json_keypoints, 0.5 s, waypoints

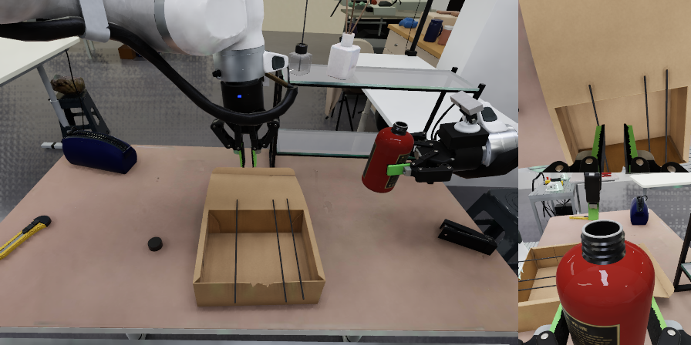R 422 -262 220, 9 97 -23, 100 -9 -1, 70. L 420 25 211, -9 -10 -99, -8 -99 10, 21. Camera -54 20 554, 78 -3 -62, 0 -100 4
{"right": {"points": [411.0, -377.9, 247.9, 376.8, -257.4, 220.8, 466.4, -265.7, 220.0]}, "left": {"points": [431.3, 36.5, 329.6, 418.6, 4.7, 212.8, 421.7, 45.0, 208.5]}}

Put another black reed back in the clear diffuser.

{"right": {"points": [410.9, -378.1, 247.8, 396.9, -259.4, 220.7, 446.2, -264.0, 220.3]}, "left": {"points": [401.7, 47.6, 244.4, 356.7, 25.9, 133.5, 355.4, 65.8, 133.4]}}
